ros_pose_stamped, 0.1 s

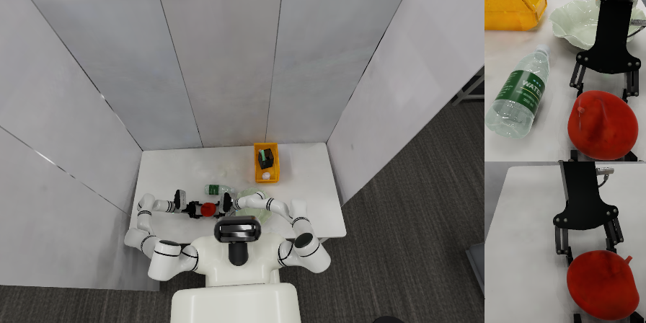R 305 123 20, 9 65 -75, 99 -9 4, 58. L 309 218 25, 10 -67 -74, -99 -9 -5, 57. Camera -120 -20 1400, 47 -1 -88, -4 -100 -1
right_pose: {position: {x: 0.3054, y: 0.1227, z: 0.0203}, orientation: {x: -0.687, y: -0.635, z: -0.274, w: 0.224}}
right_gripper: {position: 0.0582}
left_pose: {position: {x: 0.3086, y: 0.2184, z: 0.0246}, orientation: {x: 0.682, y: -0.636, z: 0.283, w: 0.224}}
left_gripper: {position: 0.0566}

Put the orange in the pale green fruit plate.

right_pose: {position: {x: 0.3073, y: 0.1286, z: 0.0202}, orientation: {x: -0.686, y: -0.634, z: -0.277, w: 0.225}}
right_gripper: {position: 0.0523}
left_pose: {position: {x: 0.3077, y: 0.2139, z: 0.0223}, orientation: {x: 0.681, y: -0.638, z: 0.279, w: 0.228}}
left_gripper: {position: 0.0505}
